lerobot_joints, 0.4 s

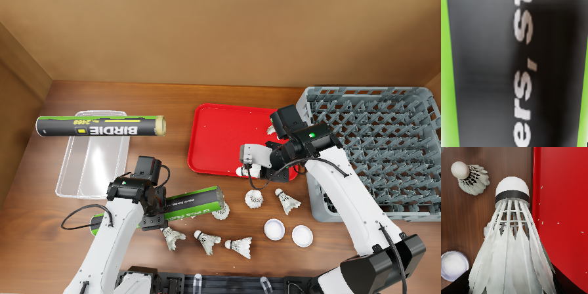R joints 22 101 96 -75 -17 -63, 312 -65 209, 3 33 -94, 100 -7 1, 41. L joints -2 75 54 -69 3 -104, 200 228 123, -1 -5 -100, 98 18 -2, 67. Camera 75 54 891, 41 0 -91, 3 -100 1
{"right_j1.pos": 22.4, "right_j2.pos": 100.9, "right_j3.pos": 96.4, "right_j4.pos": -75.4, "right_j5.pos": -16.5, "right_j6.pos": -62.5, "right_grip.pos": 44, "left_j1.pos": -2.3, "left_j2.pos": 74.7, "left_j3.pos": 53.6, "left_j4.pos": -69.0, "left_j5.pos": 2.8, "left_j6.pos": -103.8, "left_grip.pos": 72}

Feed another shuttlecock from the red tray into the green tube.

{"right_j1.pos": 23.1, "right_j2.pos": 94.7, "right_j3.pos": 89.5, "right_j4.pos": -78.4, "right_j5.pos": -25.3, "right_j6.pos": -75.6, "right_grip.pos": 40, "left_j1.pos": -2.3, "left_j2.pos": 74.7, "left_j3.pos": 53.6, "left_j4.pos": -69.0, "left_j5.pos": 2.8, "left_j6.pos": -103.8, "left_grip.pos": 28}
